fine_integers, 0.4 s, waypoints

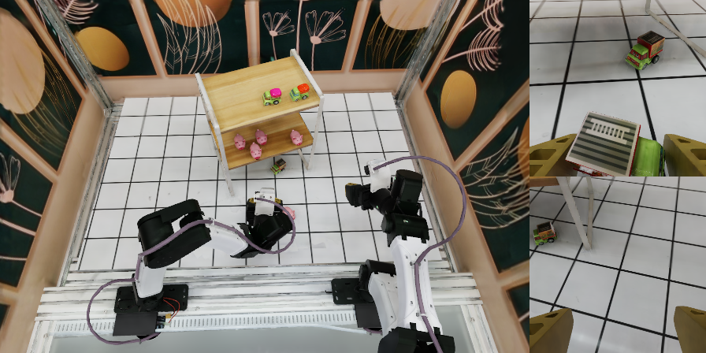R 257 -296 175, 80 21 -57, 25 -97 0, 65. L 274 -25 52, 91 -10 -40, -10 -100 2, 52. Camera -178 -9 967, 51 -2 -86, -3 -100 0
25701,-29611,17520,-26570,-3379,-13953,6494,27368,-2534,5233,25642,-1042,16842,5208

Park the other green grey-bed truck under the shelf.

25698,-29601,17530,-26563,-3382,-13959,6524,30969,-661,4166,26152,989,18038,4577
